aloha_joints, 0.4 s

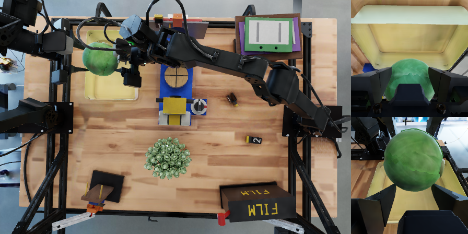R joints -19 143 129 -22 -14 -11, 182 189 139, 2 81 -58, 100 -2 0, 57. L joints 70 69 51 -59 32 66, 183 296 144, -1 -56 -83, 100 1 -1, 59. Camera -14 -5 737, 3 2 -100, 2 -100 -2
[1.224, 1.208, 0.898, -1.032, 0.560, 1.151, 0.74, -0.335, 2.504, 2.251, -0.385, -0.252, -0.191, 0.72]

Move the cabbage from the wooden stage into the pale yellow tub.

[1.212, 1.221, 0.867, -0.989, 0.564, 1.147, 0.73, -0.331, 2.520, 2.265, -0.379, -0.248, -0.193, 0.70]
